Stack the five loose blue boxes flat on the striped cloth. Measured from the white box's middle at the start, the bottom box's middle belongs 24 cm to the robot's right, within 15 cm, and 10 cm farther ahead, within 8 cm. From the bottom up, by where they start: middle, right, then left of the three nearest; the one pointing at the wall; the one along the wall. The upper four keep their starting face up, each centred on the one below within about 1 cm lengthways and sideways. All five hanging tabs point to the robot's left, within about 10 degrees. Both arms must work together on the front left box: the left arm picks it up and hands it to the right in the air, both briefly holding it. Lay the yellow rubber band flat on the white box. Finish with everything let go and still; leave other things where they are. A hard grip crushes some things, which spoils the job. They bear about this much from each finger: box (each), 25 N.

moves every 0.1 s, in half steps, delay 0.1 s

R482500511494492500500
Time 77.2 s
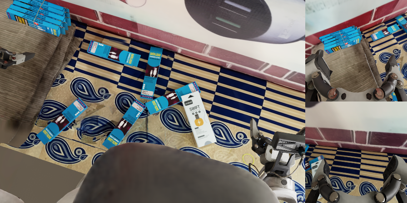C581 R577705270519527595598501480121e548684134 L420698325550560563577504436121e397687210

R464502522489486501500
R429496544479472500500
R400494558470462500500
R386484562470456498500
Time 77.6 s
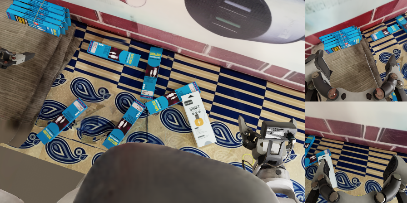C581 R564708276502544590600501497121e554689142 L420698325550560563577504436121e397687210

R382484558470454495500
R378484547470454492500
R376486537471456490500
R374488525471456488500
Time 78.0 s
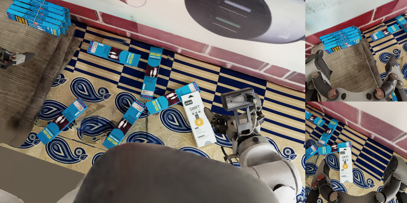C581 R540708283479565573596500528121e563698166 L420698325550560563577504436121e397687210

R369488518471454488500
R372486509475456486500e560482655
R377488500476460484500e632430676
R426500496483470480500
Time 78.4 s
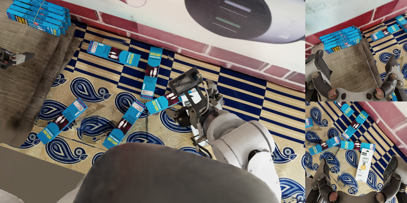C581 R512706282464580548583504555121e570697193 L420698325550560563577504436121e397687210

R466502502492480479500
R482500503497490492500e528464549
R497498503
R506502502
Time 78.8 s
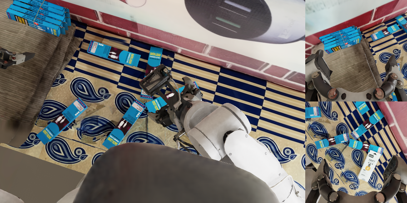C581 R508707282467584542578500562121e582688209 L420698325550560563577504436121e397687210

hold
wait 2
Re521480513
Re541462523
R506500502e550450528
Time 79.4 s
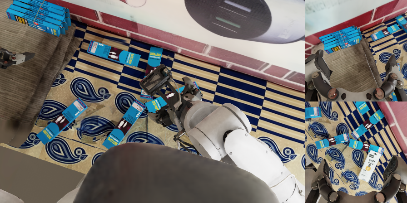C581 R507707282466584542578500563121e586684210 L420698325550560563577504436121e397687210

R504500501e549444530
Re550436531
R504502501e549428532
R509502502e549422532
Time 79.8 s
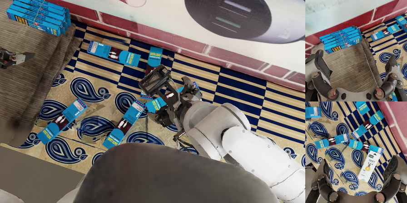C581 R507706282466584542577500563121e593675215 L420698325550560563577504436121e397687210

R510502501e546418533
R511504502e542414532
R509502502e536410532
R511502502e532406531
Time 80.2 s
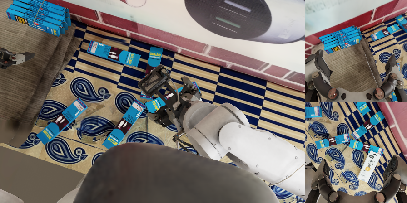C581 R506706281465584542577500564121e599663220 L420698325550560563577504436121e397687210

R513502503e527404530
R513504503e520404529
R513504503e514402529
R513502503e509400526
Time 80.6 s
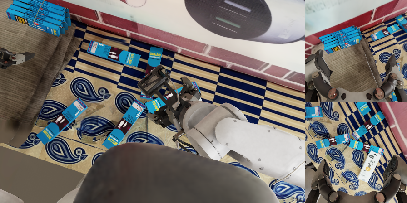C581 R506707281465584542577500564121e602650225 L420698325550560563577504436121e397687210

R514502505e503400527
R512502505e496398526
R512502505e490398523
R512502505e484398524
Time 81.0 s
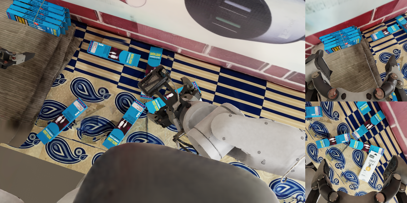C581 R506707281465584541577500564121e602636229 L420698325550560563577504436121e397687210

R513502506e479400521
R514502505e477406517
R513500506
R512500505
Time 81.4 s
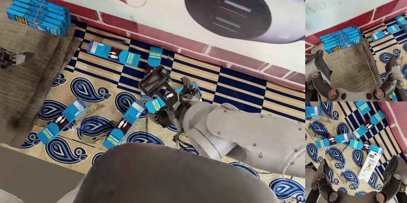C581 R507707282466584542577499564121e600624232 L420698325550560563577504436121e397687210

R506502502
R504502501
hold
hold
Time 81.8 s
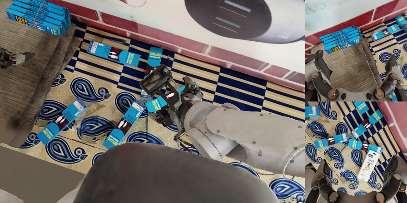C581 R508707282467584542578499563121e599621232 L420698325550560563577504436121e397687210

hold
hold
R494508498499510499500
R487518494496520499500
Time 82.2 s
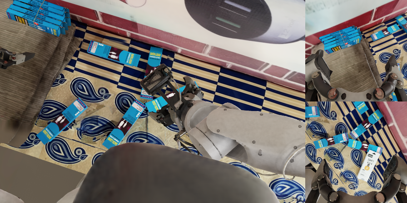C581 R508707282469585543580499560121e597622234 L420698325550560563577504436121e397687210

R466536484493534499500
R455548479491546498500
R444554472490548499472
R442554472489546501472
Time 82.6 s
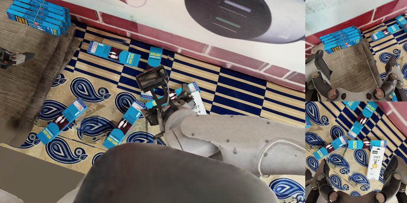C581 R501715279481587545594502535112e587627241 L420698325550560563577504436121e397687210

R461554487493556493460e338434568
R464562489492568488472e331466558
R461570484492576488480e337514548
R455576479489582488493e339542537
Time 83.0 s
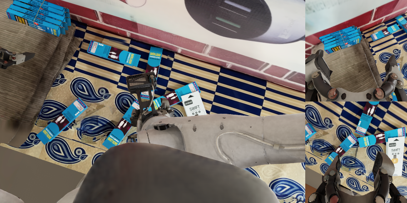C581 R494722278492590543600504509069e569625250 L420698325550560563577504436121e397687210

R449582471487584491500e339554525
R443584465485584492500e345562512
R440578465486580495500e364568500
R439570467489570498500e392576490
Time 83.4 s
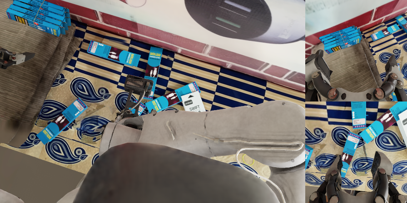C581 R486735274515593533591500458067e548632253 L420698325550560563577504436121e397687210

R453546477493542502500
R472528486495524503500
R488514495497512500500
R496506496
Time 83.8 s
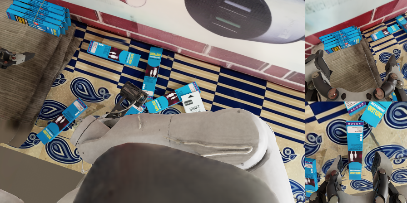C581 R480741272521594526580499440067e537641252 L420698325550560563577504436121e397687210

Re504510498
Re506510500
hold
hold
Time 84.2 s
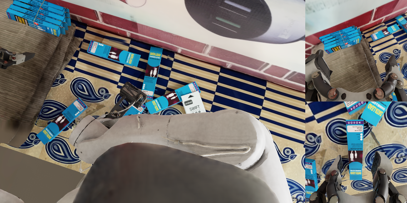C581 R480742272521594526580499440067e537642251 L420698325550560563577504436121e397687210

hold
R497506497
R496512499
R496512499
R496512499
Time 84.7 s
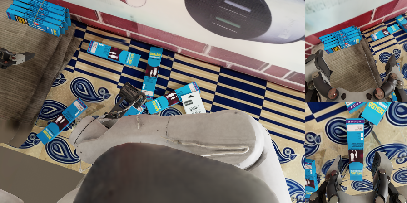C581 R479743271521594526580499440067e536644251 L420698325550560563577504436121e397687210

R494514498e504524496
R496514499e505526494
R496514496
R500514500
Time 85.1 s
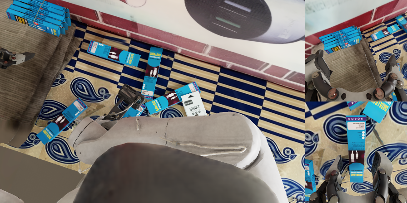C581 R478745271521594526580499440067e536647250 L420698325550560563577504436121e397687210

R500512500
R499514499
R499516499
R501510499e505516497
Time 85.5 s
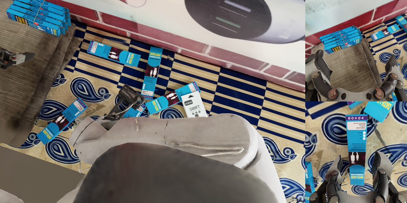C581 R478748271521594526580499440067e536649250 L420698325550560563577504436121e397687210

R500508500e508516497
R500510500
R500510500
R501510501
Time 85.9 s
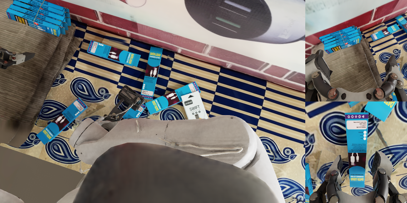C581 R478750271521594526580499440067e536651249 L420698325550560563577504436121e397687210

R501508501
R501506499
R501506499
R500506500
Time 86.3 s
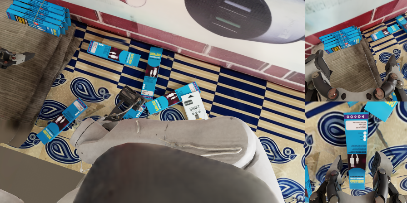C581 R478751271521594526580499440067e536652249 L420698325550560563577504436121e397687210

R500508500
R500508500
R500506500
R500506500e505512497
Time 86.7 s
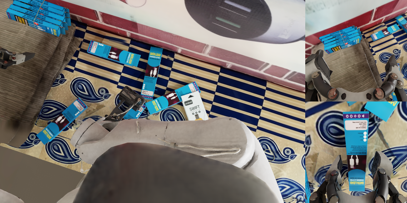C581 R478752271521594526580499440067e536653248 L420698325550560563577504436121e397687210

R500506500e507514495
R501508499
R500500500
R500500500
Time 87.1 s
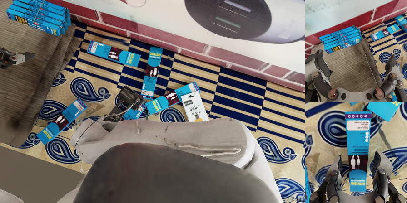C581 R478752271521594526580499440066e536654248 L420698325550560563577504436121e397687210

R500498500
hold
hold
hold
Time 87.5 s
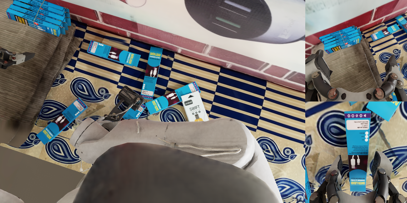C581 R478752271521594526580499440066e536654248 L420698325550560563577504436121e397687210

R503498500503498500500
R506494500
R506496500501498501494
R504498501500500500494
R501500501500500500487
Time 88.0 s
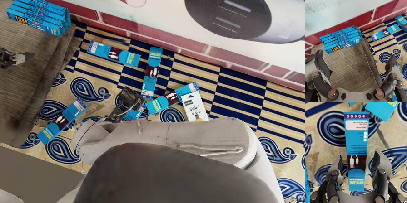C581 R478751271520594526580499441061e537654248 L420698325550560563577504436121e397687210

R500498503500500500487
R500498503501500501487
R499498501501500501487
R500500500500500500487
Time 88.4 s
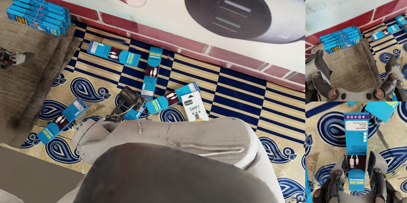C581 R478751271520594527580500441043e537654248 L420698325550560563577504436121e397687210

R500500500500500500487
R500500500500500500487
R500500500500500500494
R500500500500500500494
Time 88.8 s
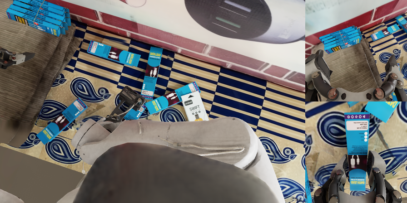C581 R478751271520594527580500441042e537654248 L420698325550560563577504436121e397687210

R500492500500500500494
R500484500500500500504
R500468500
R501456501
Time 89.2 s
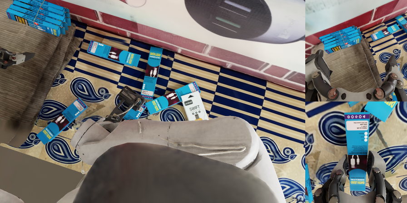C581 R478748271520594526580499440042e537652249 L420698325550560563577504436121e397687210

R500468503
R502488504e496482504
R501498501e496490502
hold
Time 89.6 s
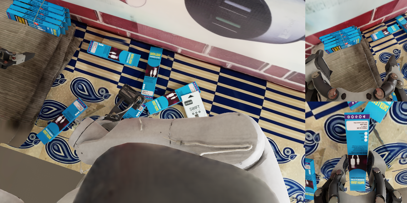C581 R478744271520594526580500440042e538649250 L420698325550560563577504436121e397687210

hold
hold
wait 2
R521494500500508500500
R544488502500514500500
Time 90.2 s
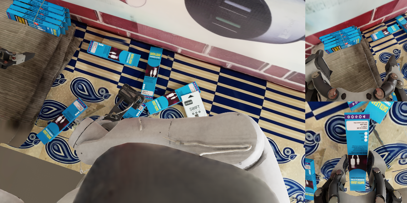C581 R479744271521594526579500439042e541647251 L420698325550560563577504436121e397687210

R588476509501528499500
R621466511501538499500e583442515
R640472514501544499500e593434510
R646478520501544499500
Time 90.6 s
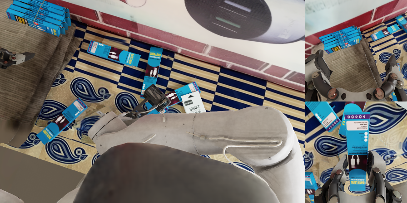C581 R499739272526594520562500422042e553641252 L420698325550560563577504436121e397687210

R650490515501544499500
R649496512500546500500e592454483
R649500509500548500500e587452478
R650496515503546497500
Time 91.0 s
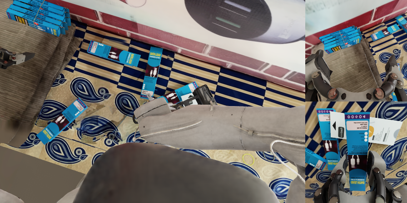C581 R528738274531594511535500406042e572633249 L420698325550560563577504436121e397687210

R649498509501546499500
R648500508500548500500
R648504508500548500500
R647508510500548500500
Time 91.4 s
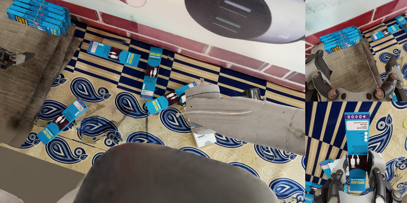C581 R556738276533594501504500400042e588629242 L420698325550560563577504436121e397687210

R645516508500548500500
R644522510501548499500
R602538505501534499500
R561554498500520500500
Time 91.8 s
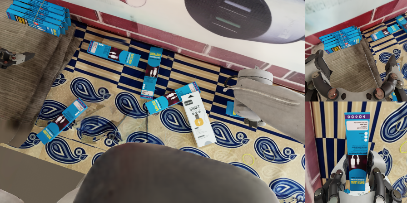C581 R582742278532594492475501403042e597631235 L420698325550560563577504436121e397687210

R522550493499506501500
R511538496e500536497
R501524499e500528497
R500516497
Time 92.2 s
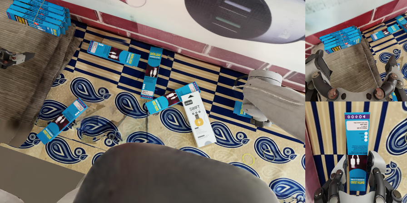C581 R584750278532594491473500404042e598636234 L420698325550560563577504436121e397687210

R503508497499502499518
R503504500500502500518
R500502500500500500513
hold
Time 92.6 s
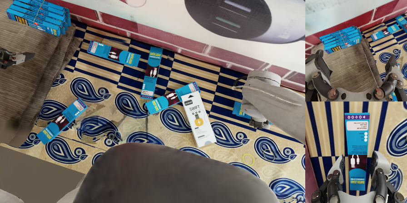C581 R584751277532594490472500404059e598637234 L420698325550560563577504436121e397687210

hold
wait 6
R500486500
R500474500
R492448503500498500500
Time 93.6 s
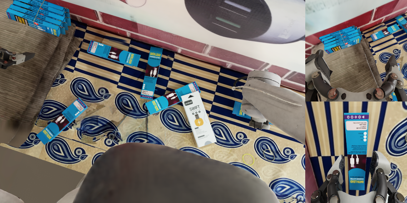C581 R584749277532594490472499404059e598636234 L420698325550560563577504436121e397687210

R482432508501496499500
R437442519501482496500
R397460526501470493500
R367480526498462493500
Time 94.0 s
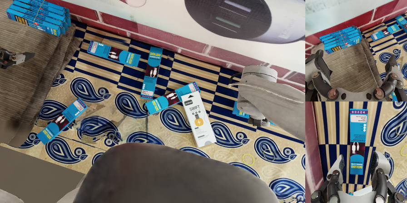C581 R574739279536593493482500402059e594631237 L420698325550560563577504436121e397687210

R366490528499460492500
R366498525499460492500
R364500524499462492500
R366500525501462490500
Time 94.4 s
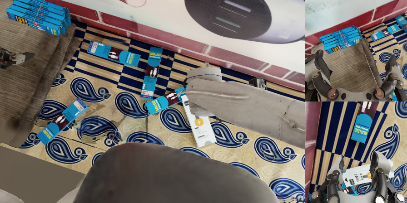C581 R548738285542591503508500400059e576633247 L420698325550560563577504436121e397687210

R364502524502462491500
R370510523502464491500e378510526
R375516523502464491500e379514516
R410514517502474494500
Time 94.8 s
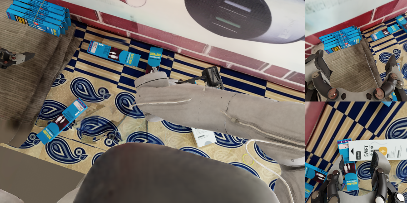C581 R523739290545588516533500406059e557636252 L420698325550560563577504436121e397687210

R438512507503484497500
R473506503500492497500
R490502499
hold
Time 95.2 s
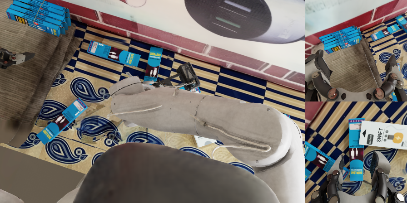C581 R515741291545587519540500408059e547639253 L420698325550560563577504436121e397687210

hold
hold
R497512500
R492522501
R487532497
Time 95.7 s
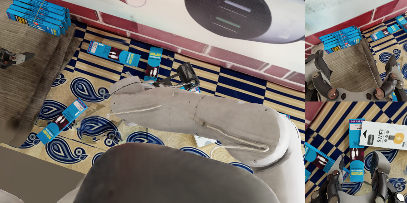C581 R515742291546587519540500408059e546640253 L420698325550560563577504436121e397687210

R487534497
R493532496
R497528497
R499522499e501526496
